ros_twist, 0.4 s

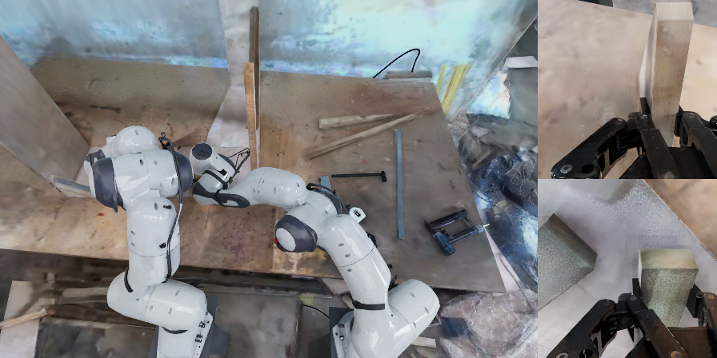R 537 357 45, 20 23 -95, -76 65 0, 44. L 341 556 67, -56 -14 -82, -25 97 0, 23. Camera -116 17 1141, 54 3 -84, 8 -100 1

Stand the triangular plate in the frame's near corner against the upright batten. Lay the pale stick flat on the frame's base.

right_twist: {linear: {x: 0.008, y: 0.003, z: -0.027}, angular: {x: 0.00, y: 0.00, z: 0.00}}
right_gripper: {position: 0.004}
left_twist: {linear: {x: 0.000, y: 0.000, z: 0.000}, angular: {x: 0.00, y: 0.00, z: 0.00}}
left_gripper: {position: 0.000}
